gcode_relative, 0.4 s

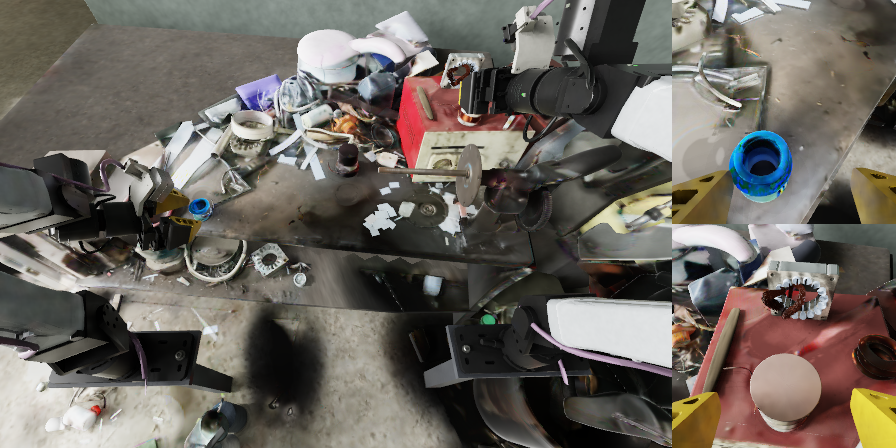R 377 -283 215, 82 12 -56, 15 -99 0, 70. L 249 256 43, 43 -74 -51, -84 -54 8, 64. Camera -86 -7 547, 52 -2 -85, -2 -100 1

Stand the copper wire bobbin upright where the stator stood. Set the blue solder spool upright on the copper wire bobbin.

T1 G91 G1 X9.4 Y2.1 Z-21.5 A0.0 B-0.2 C0.0 S70.1
T2 G91 G1 X5.5 Y-8.9 Z-17.1 A0.0 B0.1 C0.4 S62.5
